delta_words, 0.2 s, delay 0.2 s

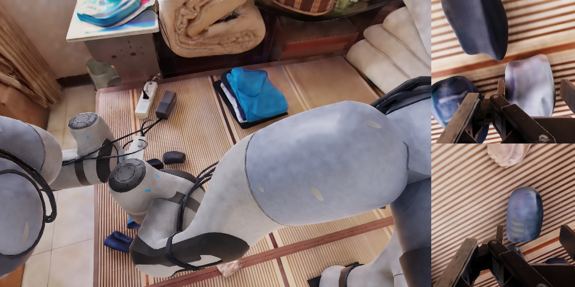R -155 708 183, 0 100 0, -25 0 -97, 69. L -318 777 361, 2 100 -1, 6 -1 -100, 69. Camera 794, 0 83 56, 100 0 0

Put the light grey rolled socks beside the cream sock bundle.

R open 1 L left 3 down 1 near 4 tipaway 1 cw 1 tipleft 1 open 1
